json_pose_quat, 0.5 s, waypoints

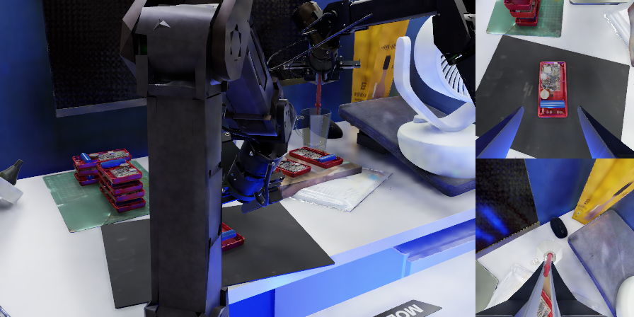R 573 -329 192, 62 -47 -63, -59 -81 2, 9. L 301 90 63, 58 5 -81, 7 -100 -1, 85. Camera -327 438 427, 81 -48 -35, -51 -86 -1
{"right": {"position": [0.573, -0.329, 0.192], "rotation": [0.143, 0.859, -0.275, 0.407], "gripper": 0.009}, "left": {"position": [0.301, 0.090, 0.063], "rotation": [0.018, -0.951, -0.031, -0.308], "gripper": 0.085}}

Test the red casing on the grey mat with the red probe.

{"right": {"position": [0.580, -0.334, 0.132], "rotation": [0.128, 0.870, -0.284, 0.383], "gripper": 0.000}, "left": {"position": [0.334, 0.091, 0.018], "rotation": [0.012, -0.950, -0.028, -0.311], "gripper": 0.079}}
